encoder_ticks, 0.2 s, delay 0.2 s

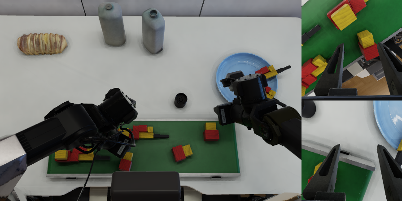R joints 19 92 -47 17 1 6, 281 -226 74, 46 19 -87, 28 -96 -6, 52. L joints -55 103 -84 57 -8 -24, 164 68 116, 3 -27 -96, -52 -82 22, 49. Camera 1 2 865, 35 -2 -94, 0 -100 2
2267,3096,1510,2246,2055,2115,52,1421,3220,1094,2698,1955,1779,49

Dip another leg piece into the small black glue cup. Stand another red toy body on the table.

2232,3071,1500,2292,1975,2206,52,1394,3312,957,2829,1959,1656,50
